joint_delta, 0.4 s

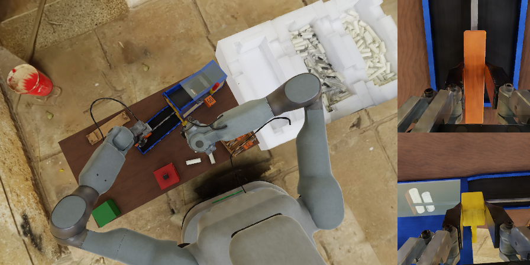R joints 27 72 -79 108 -31 9 -68, 422 50 330, 32 10 -94, -31 95 -1, 24. L joints -32 -42 105 -87 -54 31 30, 465 263 208, 5 -14 -99, -95 -31 0, 20. Camera 275 58 1493, 8 -4 -100, -38 -92 0

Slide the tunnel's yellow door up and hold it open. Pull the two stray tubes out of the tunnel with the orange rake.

R500500500500500500500476 L474562541493547457528480
